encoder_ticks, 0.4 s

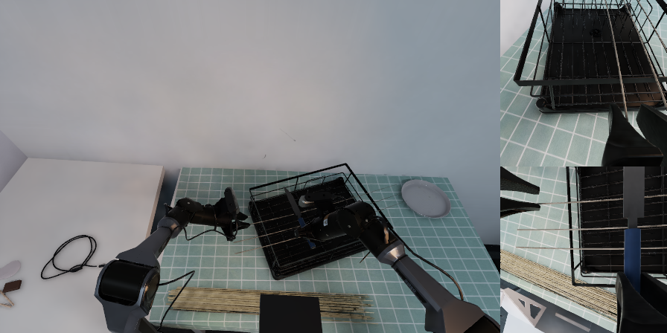R joints 33 86 -76 9 64 12, 281 -96 226, 23 30 -93, 30 -93 -22, 15. L joints -6 96 -60 -66 52 105, 348 93 154, 23 -75 -62, -95 -31 2, 21. Camera -50 53 925, 63 4 -77, 6 -100 0
2428,3023,1183,2153,2781,2189,15,1979,3138,1367,1294,2639,3242,21

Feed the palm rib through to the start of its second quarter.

2428,3023,1182,2153,2781,2189,0,1782,3251,1131,1542,2552,2867,34
